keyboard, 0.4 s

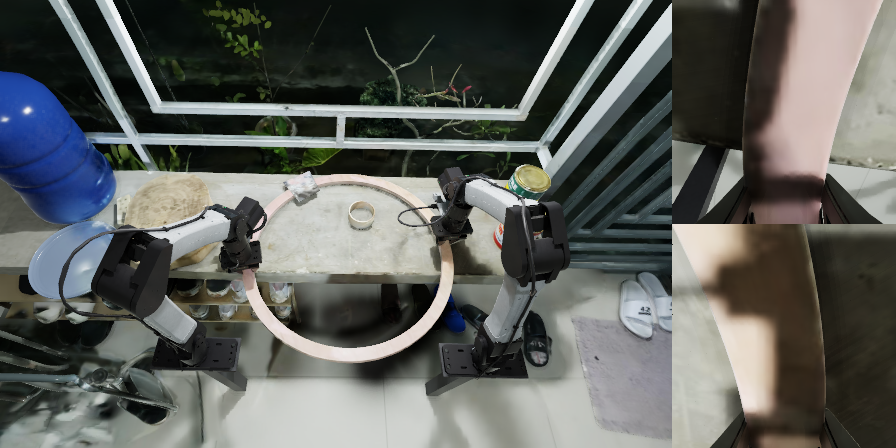R 331 895 514, 1 100 -4, 99 0 12, 32. L -232 902 423, 1 100 -2, 98 -1 20, 33. Camera 931, 1 84 54, 100 -2 0

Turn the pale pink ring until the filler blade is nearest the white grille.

R> d2 s39 e8 x16 L> a1 r1 w43 e8 x17
